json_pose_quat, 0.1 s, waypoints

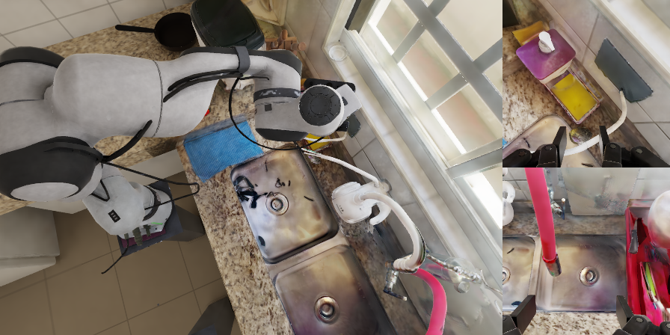R 355 -330 394, 49 2 -87, 1 -100 -2, 88. L 632 248 288, 40 21 -89, 75 -63 20, 39. Camera 296 9 978, 11 27 -95, 92 -39 0
{"right": {"position": [0.355, -0.330, 0.394], "rotation": [0.011, -0.967, -0.001, -0.255], "gripper": 0.088}, "left": {"position": [0.632, 0.248, 0.288], "rotation": [0.003, -0.871, -0.432, -0.233], "gripper": 0.039}}

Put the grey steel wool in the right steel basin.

{"left": {"position": [0.596, 0.232, 0.300], "rotation": [0.030, -0.883, -0.402, -0.239], "gripper": 0.005}}
